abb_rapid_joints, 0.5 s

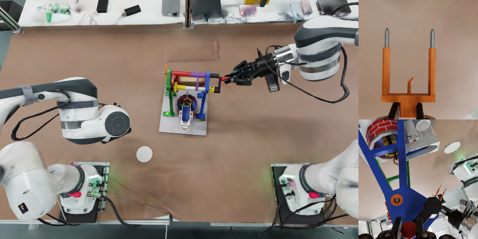R joints 59 -16 -33 -144 73 130 80, 377 -152 302, -8 88 -47, -94 9 33, 18. L joints -57 -30 3 -164 44 114 73, 281 387 208, 40 51 -76, -50 82 29, 20. Camera -10 28 930, 33 2 -94, 0 -100 -3
T_ROB_R: MoveAbsJ [59.4,-15.5,-33.4,-144.5,73.1,129.5,80.2], vmax, fine, tool0;
T_ROB_R: g_MoveTo 17.9;
T_ROB_L: MoveAbsJ [-56.9,-29.8,2.6,-163.8,43.8,114.2,73.5], vmax, fine, tool0;
T_ROB_L: g_MoveTo 19.6;

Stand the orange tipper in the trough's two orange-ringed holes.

T_ROB_R: g_MoveTo 0.0;
T_ROB_L: MoveAbsJ [-60.8,-24.4,-6.7,-159.7,48.4,115.2,62.9], vmax, fine, tool0;
T_ROB_L: g_MoveTo 0.4;
